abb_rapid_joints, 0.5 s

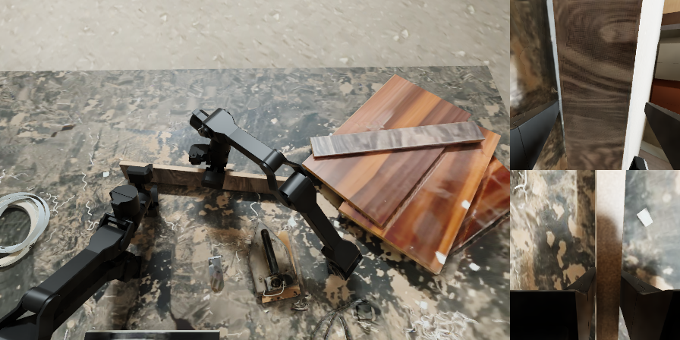R joints 46 141 127 -81 -23 -37, 269 61 57, -33 21 -92, 93 -10 -36, 14. L joints -20 50 5 14 -13 -95, 267 259 67, 86 -7 -50, 50 -9 86, 85. Camera -16 -50 861, 36 -2 -93, -2 -100 1
T_ROB_R: MoveAbsJ [46.2,140.8,126.8,-80.7,-22.8,-36.6], vmax, fine, tool0;
T_ROB_R: g_MoveTo 14.1;
T_ROB_L: MoveAbsJ [-20.2,50.3,5.3,14.1,-13.4,-95.4], vmax, fine, tool0;
T_ROB_L: g_MoveTo 85.2;

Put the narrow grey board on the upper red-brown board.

T_ROB_R: MoveAbsJ [49.8,132.2,112.8,-69.2,-15.7,-32.8], vmax, fine, tool0;
T_ROB_R: g_MoveTo 0.0;
T_ROB_L: MoveAbsJ [-8.5,45.7,39.9,-39.8,-2.7,-90.5], vmax, fine, tool0;
T_ROB_L: g_MoveTo 85.9;
